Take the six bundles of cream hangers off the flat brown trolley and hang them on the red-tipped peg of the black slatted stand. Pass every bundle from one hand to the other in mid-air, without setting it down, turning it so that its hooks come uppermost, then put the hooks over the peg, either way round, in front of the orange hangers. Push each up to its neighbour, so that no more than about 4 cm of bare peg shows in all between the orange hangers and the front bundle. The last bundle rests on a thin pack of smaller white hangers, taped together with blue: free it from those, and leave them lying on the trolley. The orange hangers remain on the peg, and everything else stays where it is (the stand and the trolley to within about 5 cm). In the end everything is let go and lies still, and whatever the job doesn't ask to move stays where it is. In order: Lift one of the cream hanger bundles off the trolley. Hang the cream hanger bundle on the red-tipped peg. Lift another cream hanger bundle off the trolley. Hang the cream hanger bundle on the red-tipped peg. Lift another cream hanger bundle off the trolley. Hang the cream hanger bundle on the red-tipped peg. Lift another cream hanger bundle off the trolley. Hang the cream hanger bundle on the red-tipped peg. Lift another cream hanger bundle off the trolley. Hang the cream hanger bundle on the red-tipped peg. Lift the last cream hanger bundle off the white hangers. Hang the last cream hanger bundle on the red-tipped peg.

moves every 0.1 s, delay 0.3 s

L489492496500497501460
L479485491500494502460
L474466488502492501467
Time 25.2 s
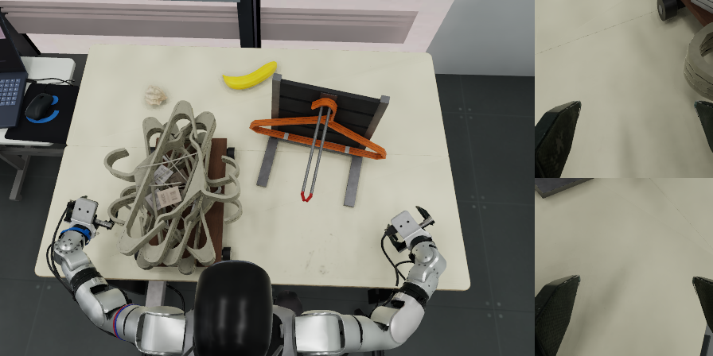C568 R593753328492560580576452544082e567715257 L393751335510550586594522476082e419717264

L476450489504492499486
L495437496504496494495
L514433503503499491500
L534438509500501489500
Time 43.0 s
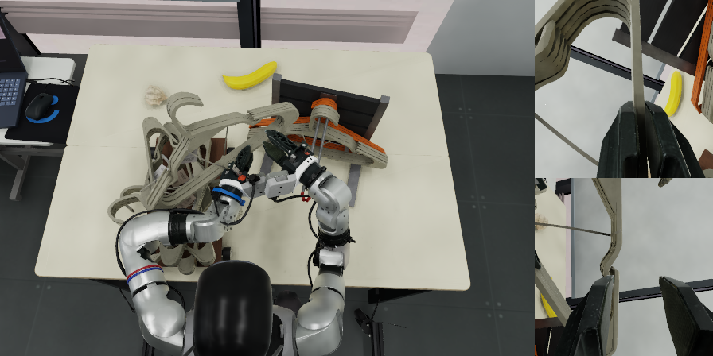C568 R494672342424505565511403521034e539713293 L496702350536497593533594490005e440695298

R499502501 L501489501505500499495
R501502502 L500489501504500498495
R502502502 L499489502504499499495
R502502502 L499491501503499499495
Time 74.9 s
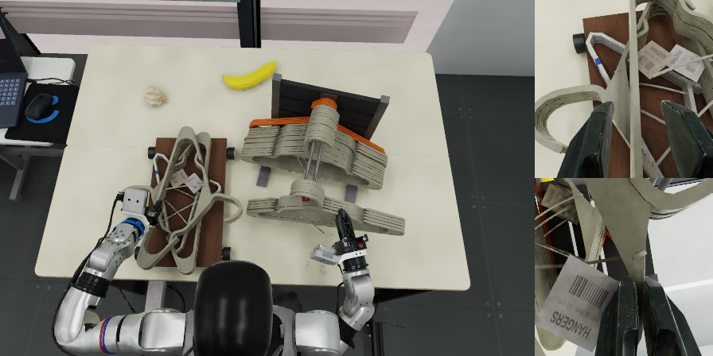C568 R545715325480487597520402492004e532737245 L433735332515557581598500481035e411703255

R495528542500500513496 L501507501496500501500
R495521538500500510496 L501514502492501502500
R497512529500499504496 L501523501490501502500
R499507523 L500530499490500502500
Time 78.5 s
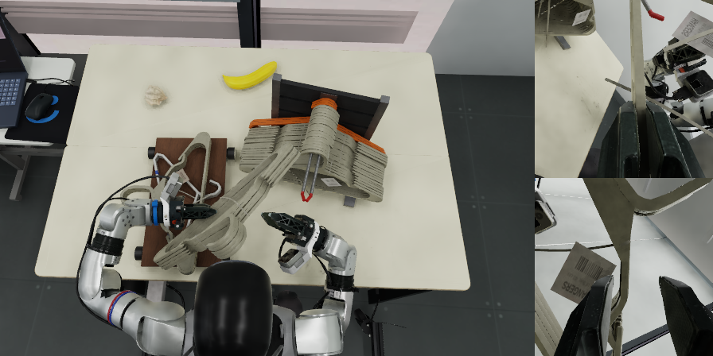C568 R500689307417450524544415471033e542735262 L475713317599514508516421441005e418706275

R502501502 L502493499501501497495
R502501502 L501493499501501497495
R502501502 L501494499
R501501501 L501496500
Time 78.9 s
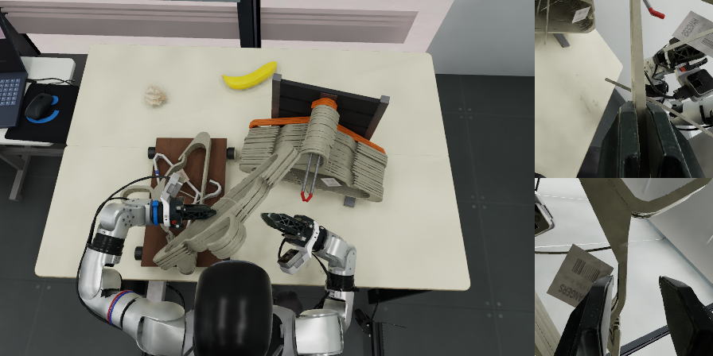C568 R501688307418449524544415471033e542735262 L475713316599513507515420442005e418706275

R501501501 L500498500
hold
hold
hold
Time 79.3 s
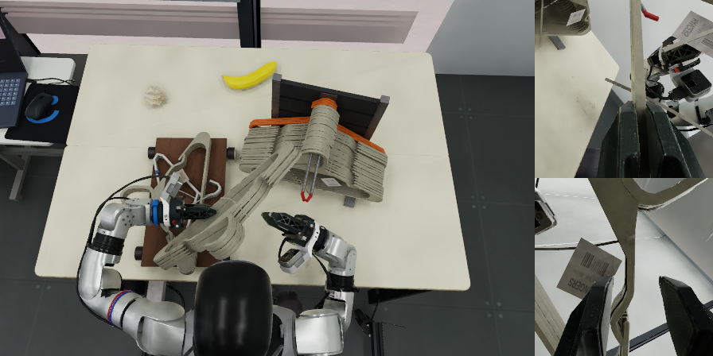C568 R501688308418448525545415472033e542735262 L475711316599511506513421441005e418706276

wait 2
R494496503
R488492505
R480488507
R477487507
R480489506
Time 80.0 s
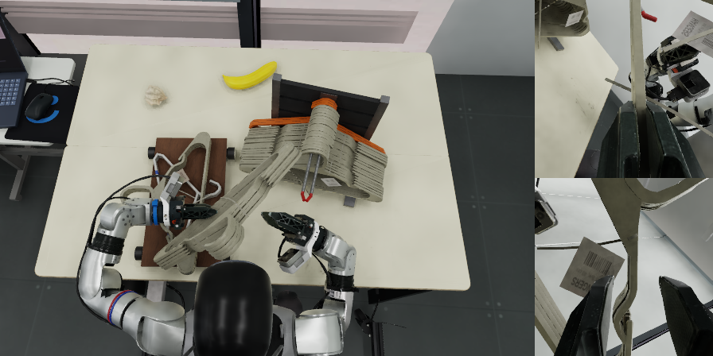C568 R500687309418448525545415471033e541735263 L475711316599511506512421441005e418706276

R485492504
R491496501500500499466
R495498500500499499466
R497499499500499499480
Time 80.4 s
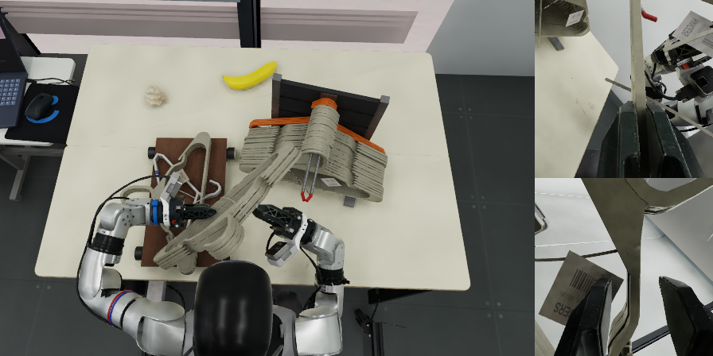C568 R493684311418448525545415472033e538735267 L475711316599511506513421441005e418706276

R498498499
R498498499
R499498499
R499499499 L501500500500500500531
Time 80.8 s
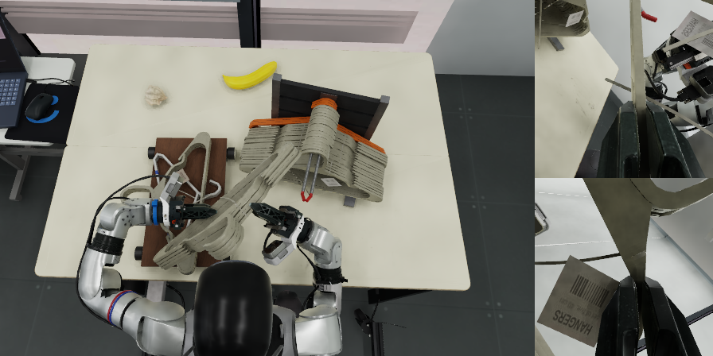C568 R492684311418449526544415472004e537735267 L475711316599511506513421441005e418706276

L501500500500500500531
R501498499 L501502500500500501523
R502497499 L500503500499500501505
R501497499 L500502500
R501498499 L500502500
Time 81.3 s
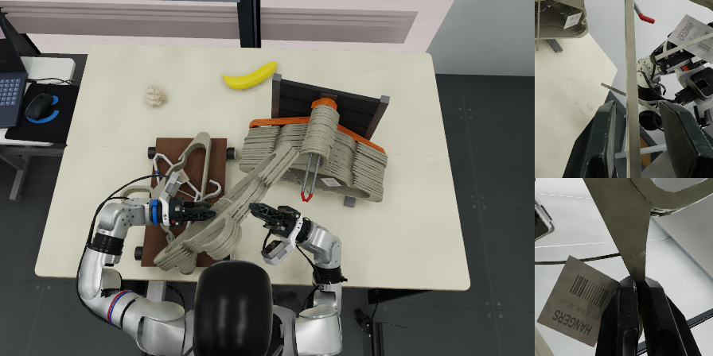C568 R492684311417450525543414472004e537734268 L475710316599510506512421440035e418706276

R501498499 L500502500
L487496506
L474489511
R519490499502503504496 L470490513502495506500
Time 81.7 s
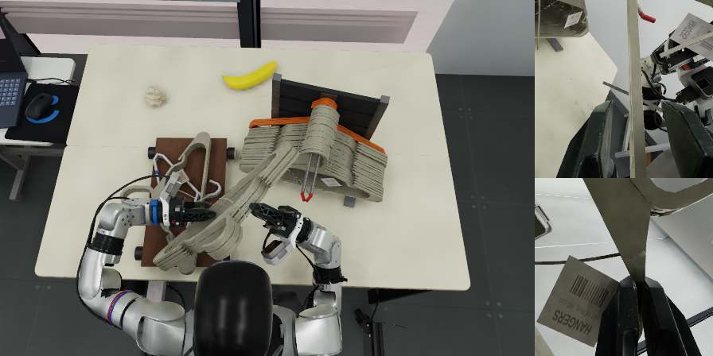C568 R492684311417449525544415472004e537734268 L475711316599511506512420441035e418705276

R539480498503506508496 L474495511504491510500
R558471496502510511496 L484504510506488514500
R566467495501512514496 L490510512508485516500
R568471487498513515496 L494519515508483517500
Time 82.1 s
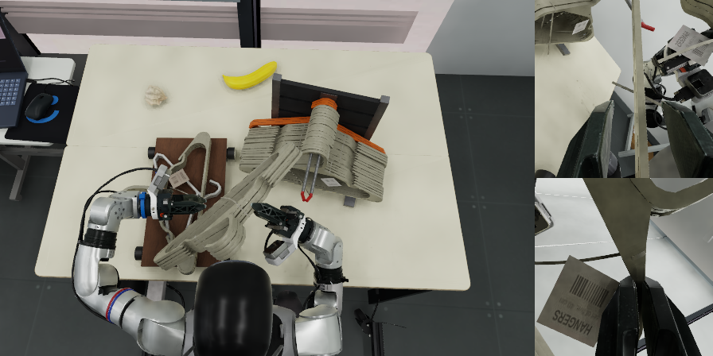C568 R497681311420446526546417469004e540734266 L467707320598515511518423439035e417701276

R567478479496514515496 L495522519509482519500
R553492470491514512496 L496526521509481520500
R541501466488514509496 L496529521509481520500
R525514474484515505496 L496530519509480519500
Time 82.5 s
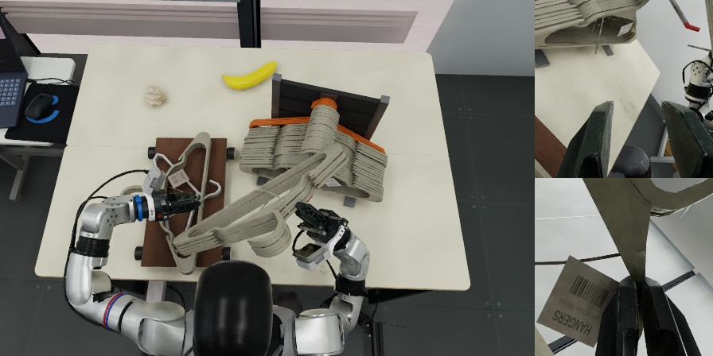C568 R520671307435434538555425463004e546733257 L464715325589534531546435440035e415701272

R516522484481515502496 L496528518509480519500e506523494
R511534499478516500496 L496525515508480518500e507524495
R509542508477517498496 L494523514508480518500
R509552517477519496496 L490523511508479519500
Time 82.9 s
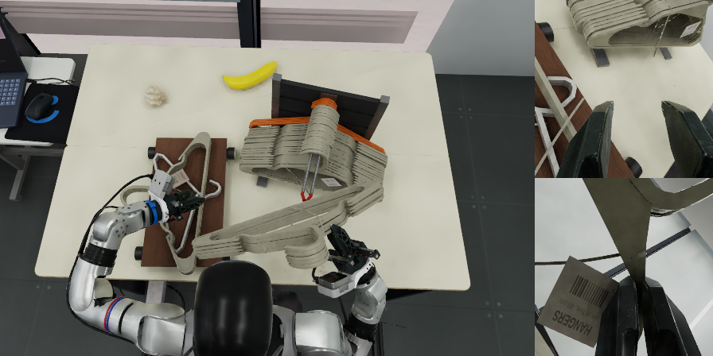C568 R532675298451438561556424468004e545732238 L463726331569550553573454449035e415706270

R509561521475519495496 L491523508508479519500
R504544515483512495496e484496488 L494515504505486513500e507514497
R503548515484512494496 L494514502505485513500
R500532510490507495496e492497493 L495509501503490509500e506510498
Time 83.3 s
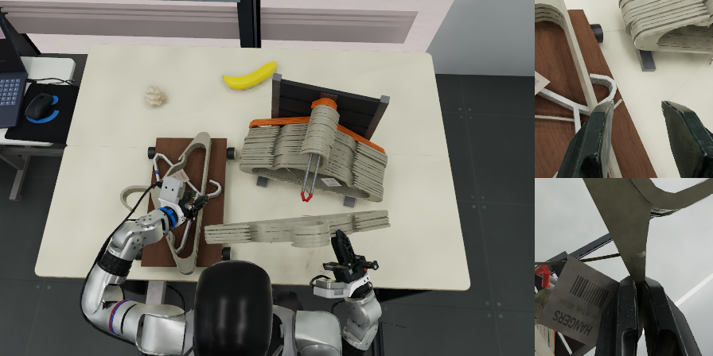C568 R536692303469458585550417477005e535731228 L462736335540557572591476467035e419715268

R500522506493505497496e496496493 L498506499502495505500e504506499
R496508501496500497496e508493491 L497501500501498503500e500500499
R498505500e508493491 Le500500499
R500527507492506497496 L497509499502492507500
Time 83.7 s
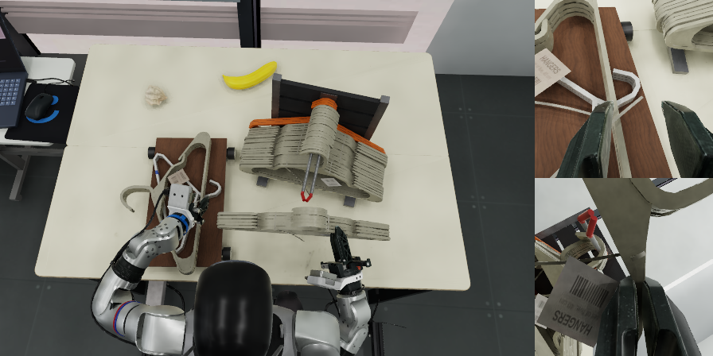C568 R538701307475467591546413482004e530731226 L461738335528557577596485476035e421718268

R500526506492506496496e492498496 L498508499502492507500e507509499
R500521505493505497496e497497495 L499505499502495505500e505507499
R498526504493506496496 L496507497502492508500
R499522503495506498496e494497495 L498507498502493506500e506508499
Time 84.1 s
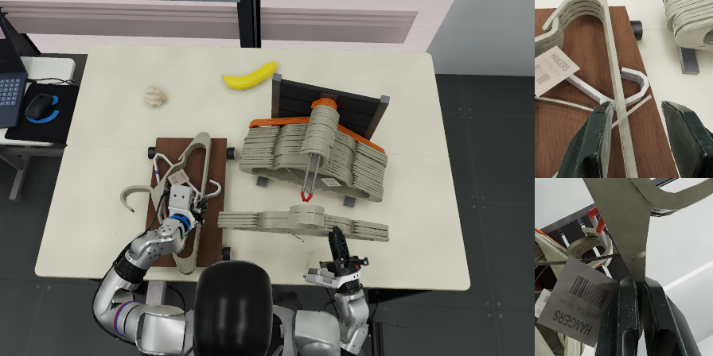C568 R539707308481473594545412484004e531730225 L461740335521558579598489482035e422719268

R499518502495504498496e499496494 L500505498501496504500e504505499
R497506500497499497496e511494493 L498501499e500501499
R499522503494505497496 L497506497501493506500
R499520503495505498496 L498506497502493506500
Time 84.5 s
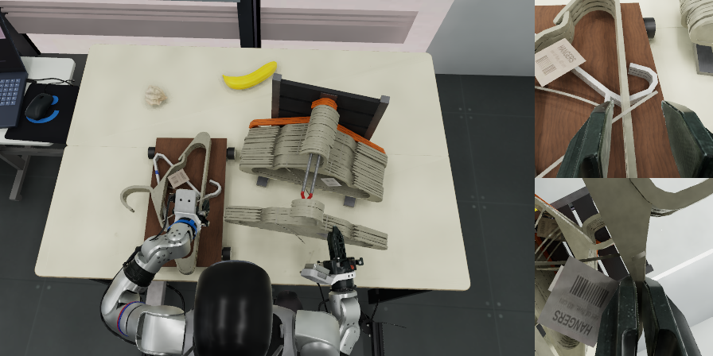C568 R539712310486478596542410486004e527730224 L460742335512557581599495489035e424722268

R499517502495504498496 L500505497501495504500
R497506499498500498496 L498501499
R498503498
R498502498
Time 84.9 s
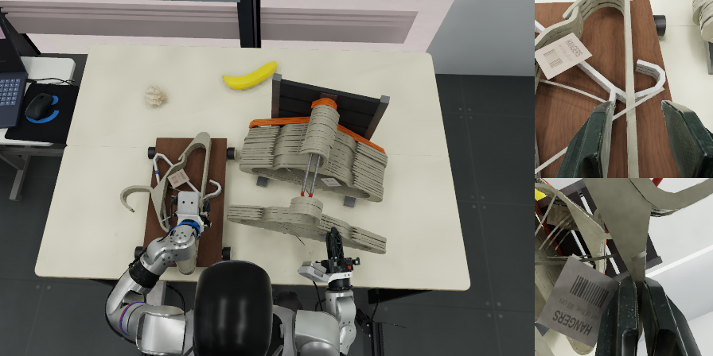C568 R539717311490482598540409488004e527729223 L460743334504557582600500495035e426724268

R498503499
R498502499
hold
hold
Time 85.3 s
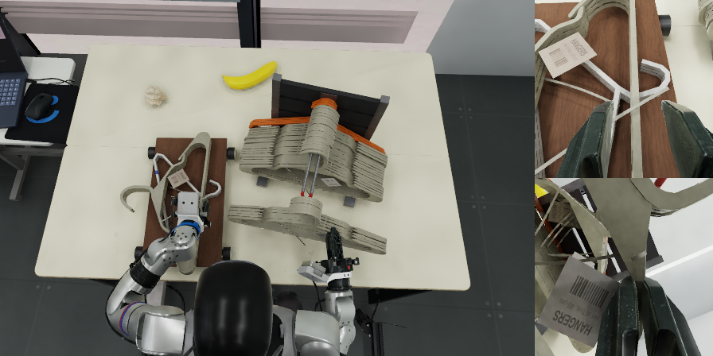C568 R539718311491482598540409487004e527729223 L459743334503557582600500496035e426724267

hold
hold
hold
R503502511
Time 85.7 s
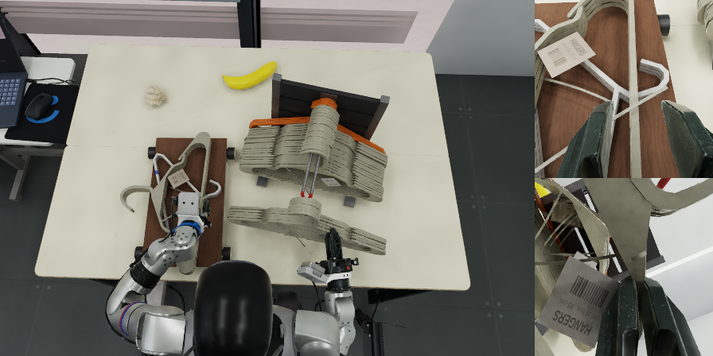C568 R539718311490483598539409488004e528730225 L460743334504557582600500495035e426724267

R506504523499500501496
R509511537497501502496
R511517544496502504496
R510524548496502504496
R508529548497502504496
R507526542497502502496 L499507500496500500500
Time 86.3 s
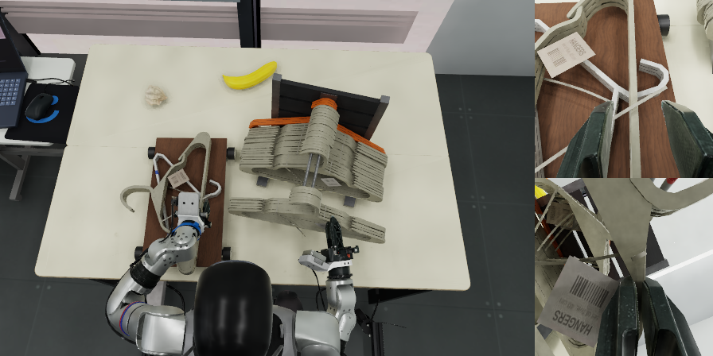C568 R540719321489482598541410488004e531734233 L460743334504557582600501495035e426724267

R506521537498502502496 L499514501492500500500
R506513528 L499522502490500500500
R505507522 L500526501491500500500
R503503512 L500523500494500500500
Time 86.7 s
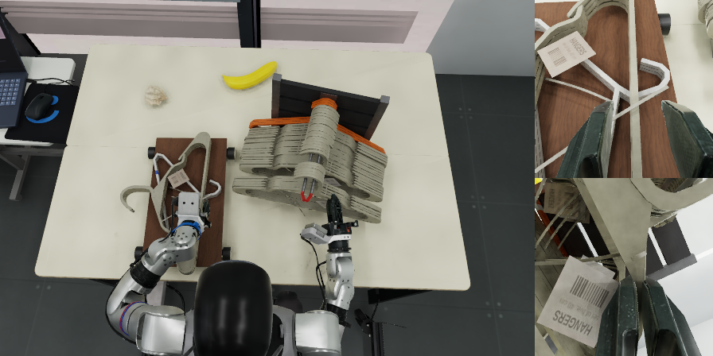C568 R543728338492484598545411490004e534737247 L459746334503560580600501496035e427724268

R501501507 L499517501497500500500
R501500503499500499530 L499508502499500500464
R500500503499499499530 L500504501499500500464
R500500502499499499522 L500501501500500499478
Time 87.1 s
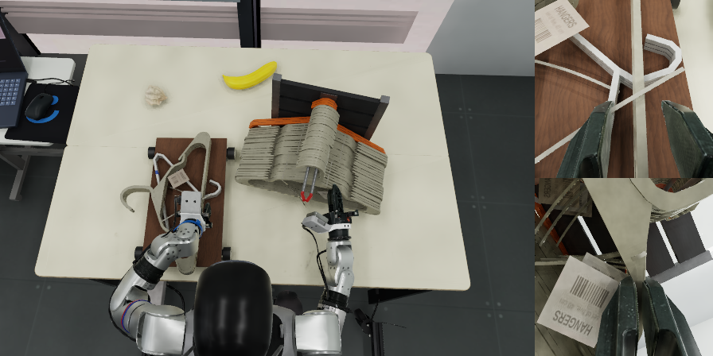C568 R544729341493484598545412489008e536737251 L459753335503566575600501495028e428725269

R500500502499499500505 L500501501500500499495
L500500501500500500495
L499500500500500500495
hold
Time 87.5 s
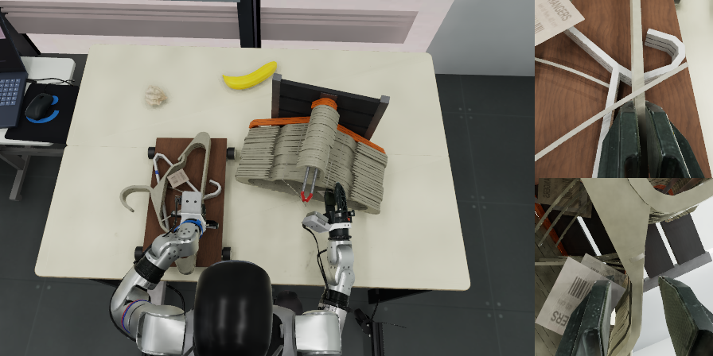C568 R544729342491484598545411490033e536737251 L459753335503566575600501495005e428725269

R498500487 L500491502
R494500473 L500481504
R485496465501496497500 L500473507505502505495
R477490467501491494500 L500468509510503510495
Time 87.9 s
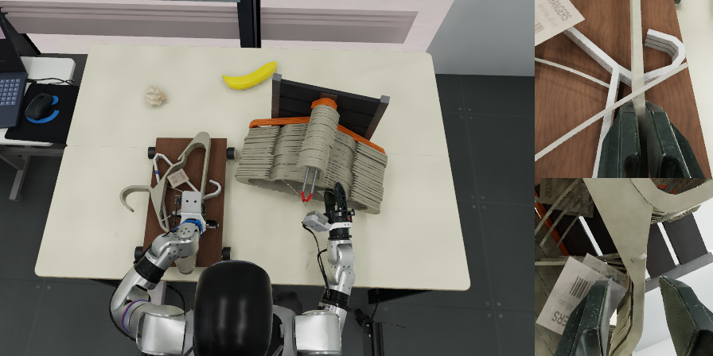C568 R544730341492485599545411491033e536737249 L459753335503566575600501495005e428725270

R467486474501485491500 L502470509515505515495
R460485480501483490500 L503471509518507518495
R453483486501481490500 L504472509520507520495
R449483488501481490500 L506471509521507521495
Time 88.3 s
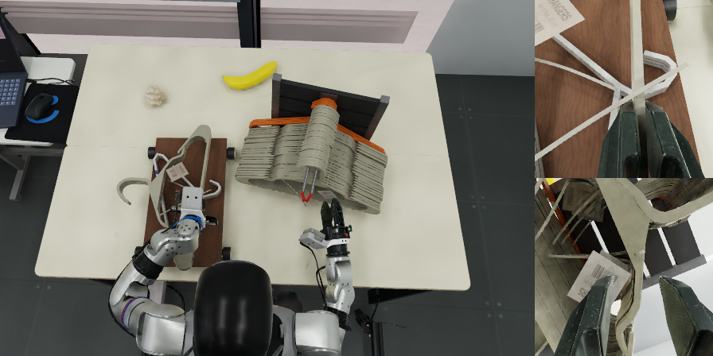C568 R538729329484488598540408495033e534736241 L460745337501561580599510492005e427723272

R447482490501481490500 L509471508521507520495
R446482492501481490500 L508472508522507520495
R448478495502482491500 L508473507522506520495
R451476498502484491500 L509473507522506520495
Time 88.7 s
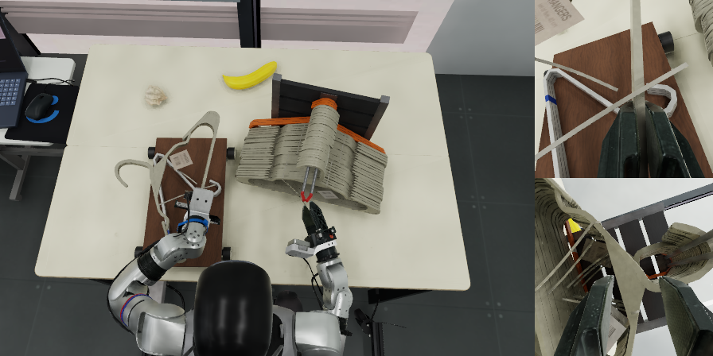C568 R522723326461489592530405501033e535736240 L462737339497542591593534487005e427722274

R456473502503486491500 L511473505522507519495
R459470505503487492500 L509472504523507519495
R464468508503488493500 L510473503524507519495
R468467510502489493500 L511473503524507518495
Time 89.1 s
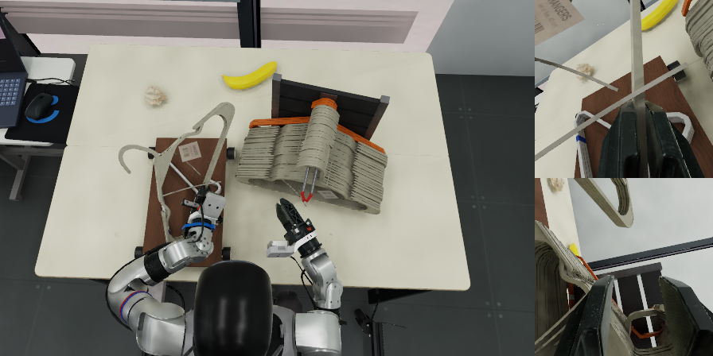C568 R503712326441491580517402502033e535737250 L466730341499516599580560491005e427720277

R470466512501490493500 L511474502523507518495
R472466513500490493500 L509474501523507518495
R475467516498492493500 L510474500523507519495
R477467517497492492500 L510475499523507519495
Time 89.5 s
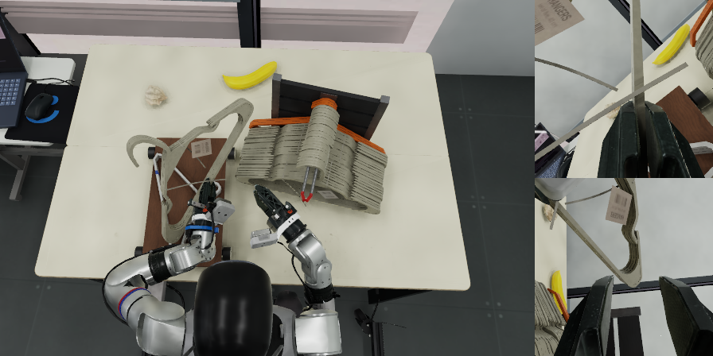C568 R492699329430492571509400497033e533735265 L469724342506495600567575499005e427717279

R480469517496494493500 L510476498522507517495
R483472516495495493500 L508478498521506515495
R490486511495498496500 L506483498514504509495
R496497507496500498500 L503488499509502504495
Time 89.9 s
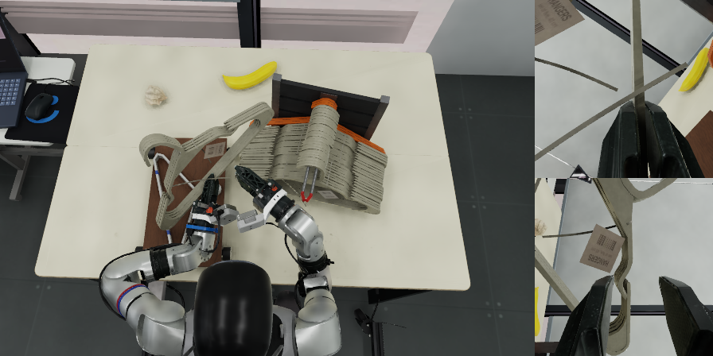C568 R483685333423498563500400496033e531727282 L472718342519475595550586513005e426714281

R500503503 L500491500505500501495
R500501502 L499491501504500500495
L499491501504499500495
L499491501504499500495
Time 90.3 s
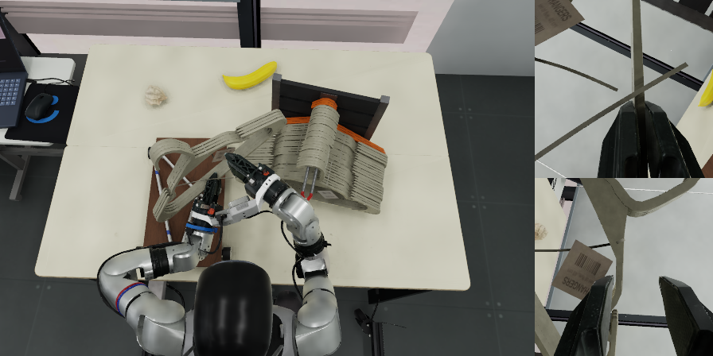C568 R481681336421503562496400499033e530721290 L474716341525468591543588519005e426713282

L500492500504500500495
L500494500
L500496500
L499498501
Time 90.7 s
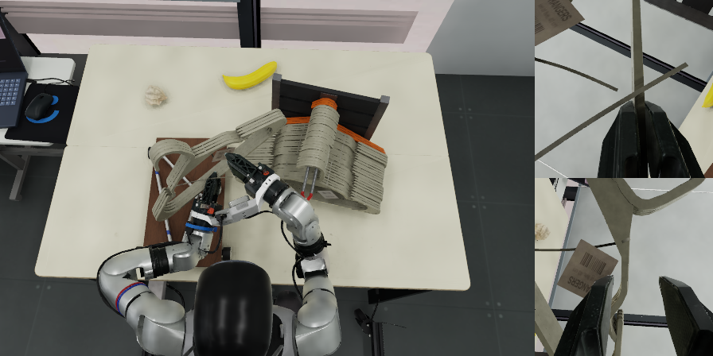C568 R481682336421504562496400500033e530721290 L474715341525466591543588521005e426712282

hold
hold
hold
hold
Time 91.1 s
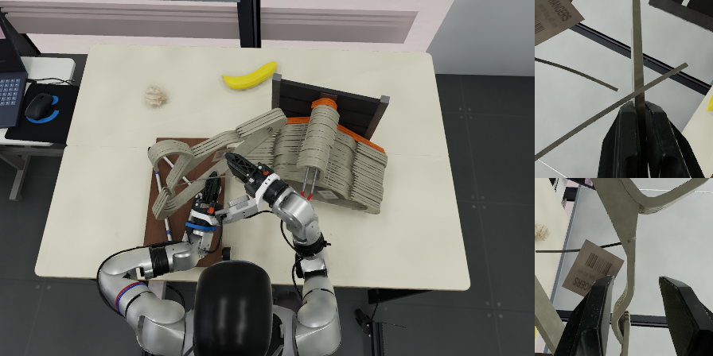C568 R481681336421503562496400500033e530721290 L474714341525464590543587522005e426712282

R496501504
R493501508
R487502513500501500500
R483503515
R483504515
R484504513
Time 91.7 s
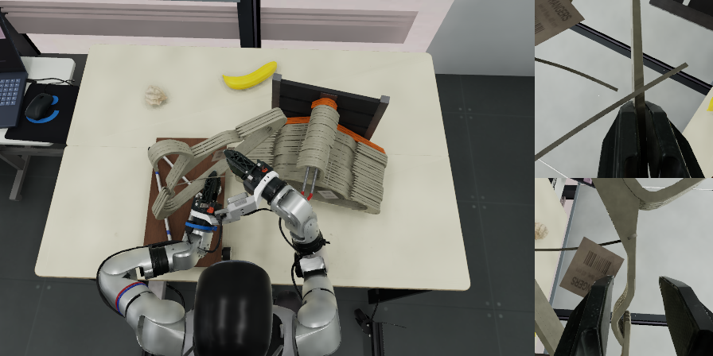C568 R479681338422503563496400500033e529720290 L474714341525464590543587523005e425712282

R487503509
R490502506
R494500503500500500466
R497500500500500500466
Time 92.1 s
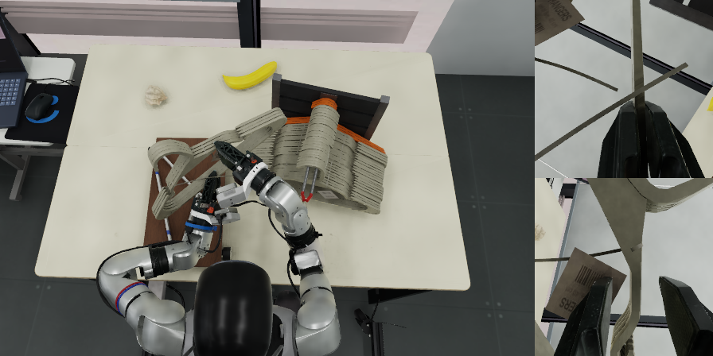C568 R474682343423503563497400501033e526718292 L474714341525464590543587523005e425712282

R499499499501499500480
hold
R499500498
hold
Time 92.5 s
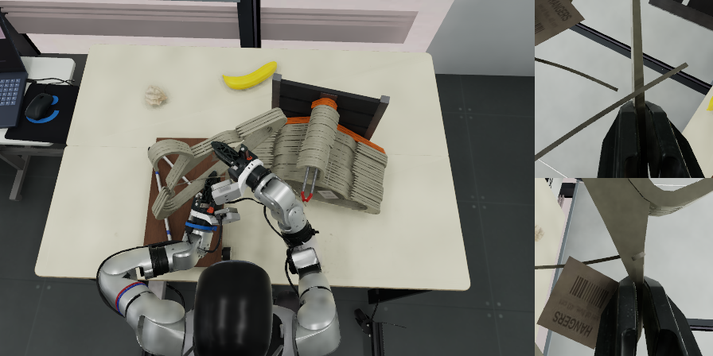C568 R473682345423503563497400501004e525717292 L474714341525465590543587522005e425712282

L500500499500500499531
L500500499500500499531
L500502500499500500523
R500497500 L501504500498500501505
R500497500 L501504500
L500504500
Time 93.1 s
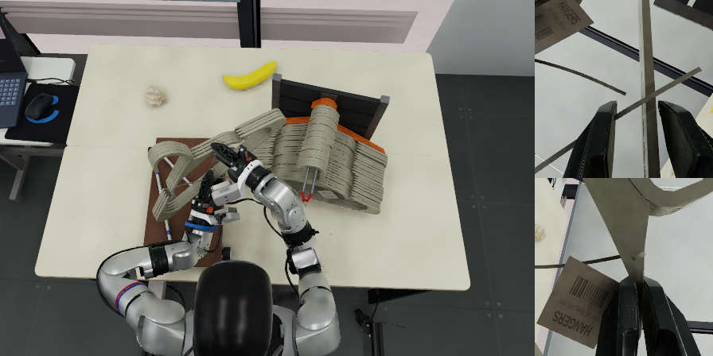C568 R472683344422504563496400501004e525718292 L473713341524463590544587524034e425712282

L500503500
L504505485
L507506470
R511493495506502506496 L508505467500501499500
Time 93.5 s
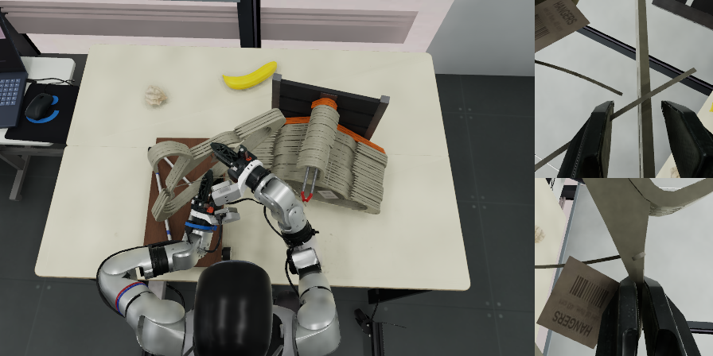C568 R472683344422503562496400501004e526718292 L473713341525464590543587523034e425713282

R522487491512503512496 L507501472502502499500
R537481483518504517496 L503502480503503499500
R544477477521505519496 L500504484502503499500
R551477468522505521496 L495505487501503499500
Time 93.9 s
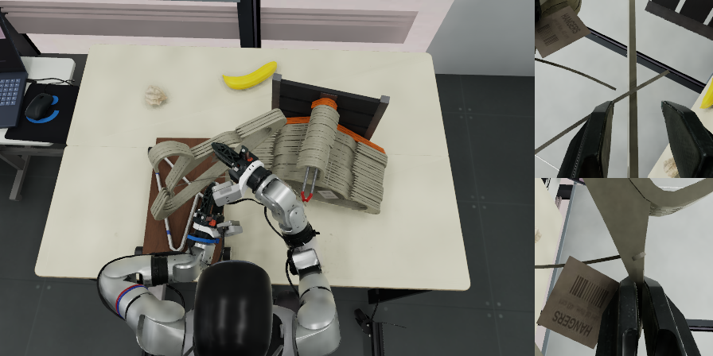C568 R475681343423496563502400496004e527720290 L475715332525465590544587522034e425714279

R555476462522504522496 L491506488
R559478457520503521496 L487506490
R560479453519502521496 L486505492
R559484449516500520496 L484503495
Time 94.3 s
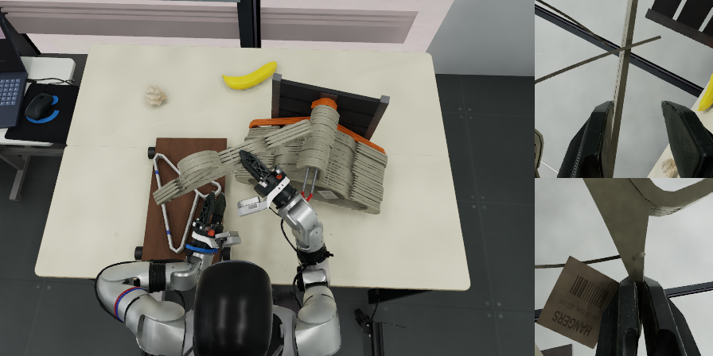C568 R495674333434459564527409470004e533730278 L473717328527464589545587522034e422714276

R558487446513499519496 L483503496
R555493443508499517496 L480501498501500500500
R552498441505499516496 L478500499
R544511449495502512496 L474498500500499500500
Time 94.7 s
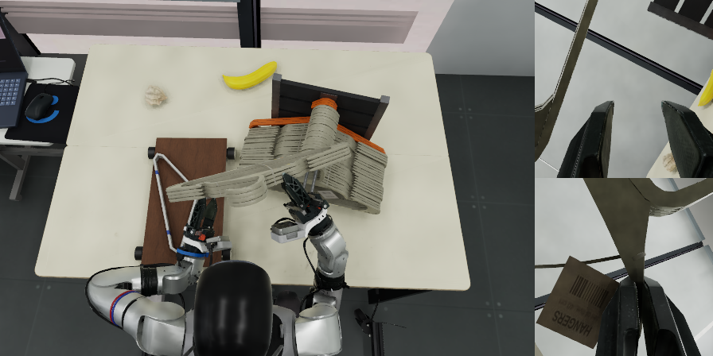C568 R514670319447438557544422456004e537735264 L468718326527463589545586522034e419711273

R536520457487504510496 L472498501
R525532476480508507496 L473498501499498499500
R517539490477509504496 L475498501
R510550507475511500496 L477498500
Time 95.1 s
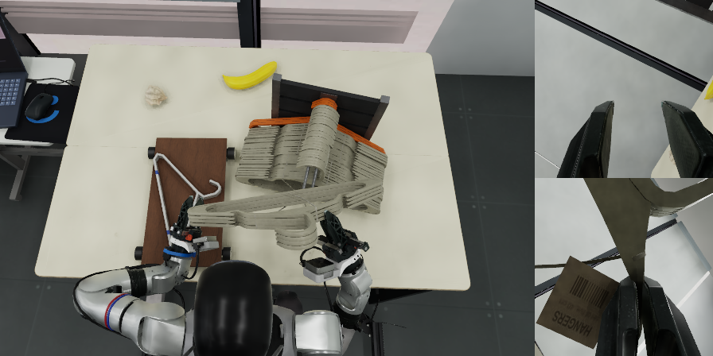C568 R532675301462434565555427459004e538735242 L459717327527463589544587523034e415705270

R507559516474512498496 L477498500499498500500e494490488
R503544514482508498496e487494487 L485500500e497495491
R499525507489503498496e500493488 L492500501e498498495
R496508501496499498496e509492488 L498499501e500499499
